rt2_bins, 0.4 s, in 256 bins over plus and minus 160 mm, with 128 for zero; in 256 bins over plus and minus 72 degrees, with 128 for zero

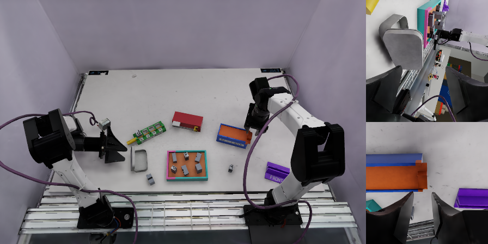R 307 -270 103, 24 -9 -97, -35 -94 0, 31. L 228 257 87, 12 -94 -33, 7 -33 94, 76. Camera -172 7 881, 56 1 -83, -2 -100 -2

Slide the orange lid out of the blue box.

0 128 128 128 128 128 128 164 152 98 169 144 102 112 11
